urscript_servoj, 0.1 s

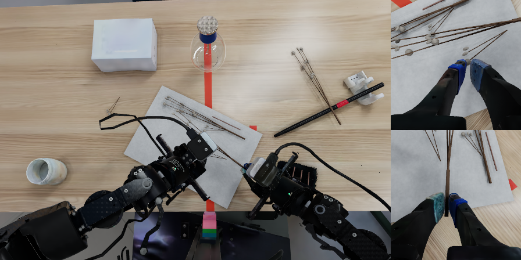R joints -16 47 -38 98 19 9 -6, 185 -84 65, 47 59 -66, 78 -63 -1, 3. L joints -18 -38 68 102 -31 9 38, 215 15 72, 36 -46 -81, -79 -61 -1, 6. Camera 146 -4 701, 20 5 -98, -1 -100 -6
servoj([-0.2825, 0.8282, -0.6625, 1.7028, 0.3354, 0.1651, -0.0963]) # right
rq_move(246) # right
servoj([-0.3083, -0.6580, 1.1919, 1.7845, -0.5494, 0.1559, 0.6598]) # left
rq_move(238) # left

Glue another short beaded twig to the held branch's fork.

rq_move(255) # right
servoj([-0.2995, -0.6287, 1.1924, 1.7671, -0.5448, 0.1739, 0.6612]) # left
rq_move(255) # left
